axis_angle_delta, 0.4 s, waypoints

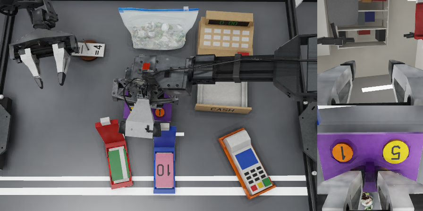R 76 19 57, 1 -1 -100, 7 100 -1, 10. L 104 244 131, -97 -19 -16, 19 -98 -1, 39. Camera -158 -16 826, 28 1 -96, 0 -100 -1

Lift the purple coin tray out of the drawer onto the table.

right position: 0.0 0.1 -1.5; rotation: 0.76 0.64 -0.02 0.4; gripper: 0.0
left position: 0.0 0.0 0.0; gripper: 4.0
